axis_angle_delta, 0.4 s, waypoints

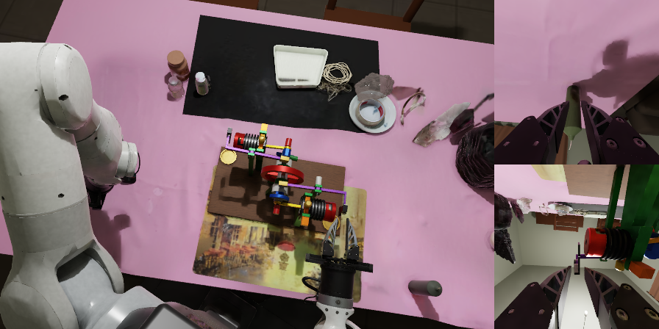R 370 -128 188, 92 37 7, -37 93 -7, 20. L 129 469 89, -31 39 -87, -80 -61 1, 19. Camera 152 -5 960, 28 17 -95, 53 -85 0

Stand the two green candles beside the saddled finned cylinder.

right position: 0.0 0.0 0.0; rotation: -0.03 0.44 -0.90 0.1; gripper: 2.0
left position: -0.8 1.9 1.0; rotation: 0.85 0.40 -0.33 4.6; gripper: 1.9
